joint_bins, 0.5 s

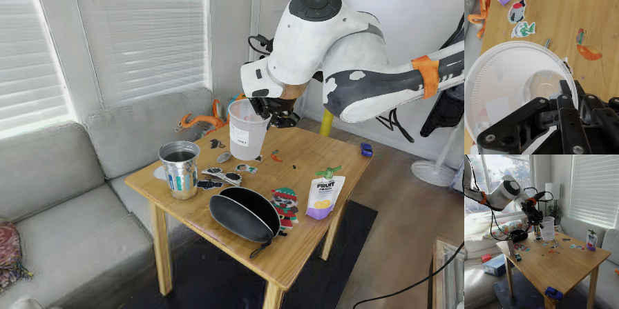R joints 7 -4 5 -119 -39 126 -57, 607 20 151, 38 -45 -81, -92 -10 -38, 9. Camera 338 592 441, 47 -71 -53, -83 -56 1

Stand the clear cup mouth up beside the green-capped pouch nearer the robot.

133 76 125 73 138 133 98 27
